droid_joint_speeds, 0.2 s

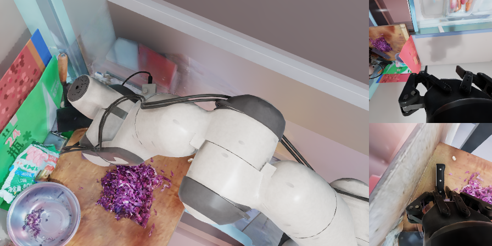R joints 11 36 -20 -109 -3 123 -32, 517 -370 23, -39 -19 -90, -43 90 -1, 31. L joints 3 -64 7 -161 4 127 6, 350 306 399, 50 2 -87, 2 100 3, 88. Camera 204 31 1250, 19 -37 -91, -89 -46 0

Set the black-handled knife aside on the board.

[-0.01, -0.12, -0.03, -0.03, -0.04, -0.07, -0.03, 1.00, 0.00, 0.00, 0.00, 0.00, 0.00, 0.00, 0.00, 0.00]
